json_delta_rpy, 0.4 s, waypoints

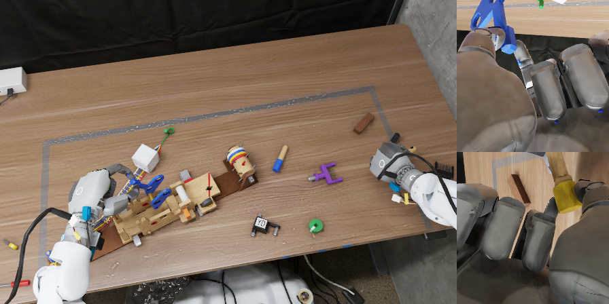R 464 -452 79, 35 -65 -68, -89 -45 -3, 21, tips -60 -148 231, -57 -177 232, -30 -145 134, -9 -147 131, 10 -154 122. L 488 218 206, 29 -58 -76, 93 36 8, 12, tips -57 157 220, -57 179 222, -30 153 127, -9 155 123, 10 161 115. Camera 47 80 1131, 46 -9 -88, -19 -98 0

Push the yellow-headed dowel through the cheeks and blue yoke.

{"right": {"position": {"x": -14.4, "y": 45.8, "z": 12.2}, "rotation": {"roll": -0.2, "pitch": -0.4, "yaw": 6.0}, "grip": 0.00, "middle": {"middle_x": 0.0, "middle_y": 0.0, "middle_z": 0.1}, "ring": {"ring_x": 0.0, "ring_y": 0.0, "ring_z": -0.1}}, "left": {"position": {"x": 1.8, "y": -1.9, "z": -27.6}, "rotation": {"roll": 0.3, "pitch": -0.1, "yaw": -0.1}, "grip": 0.00, "index": {"index_x": 0.0, "index_y": 0.1, "index_z": 0.0}, "ring": {"ring_x": 0.1, "ring_y": -0.1, "ring_z": 0.1}}}
